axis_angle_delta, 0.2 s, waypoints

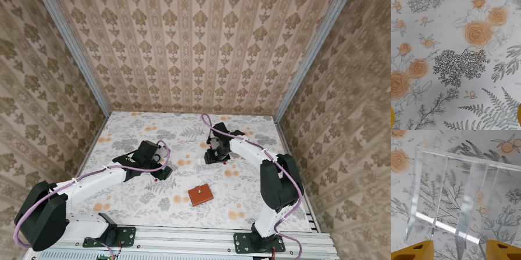R 330 -119 81, 13 29 -95, 32 -92 -23, 39. L 289 129 100, 51 -29 -81, -57 -82 -7, 93. Camera -116 -40 837, 65 1 -76, 3 -100 1

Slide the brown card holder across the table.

right position: 0.8 0.9 2.9; rotation: 0.44 -0.30 0.84 13.3; gripper: 4.0
left position: -2.3 -2.6 -0.3; rotation: 0.47 0.78 -0.41 9.4
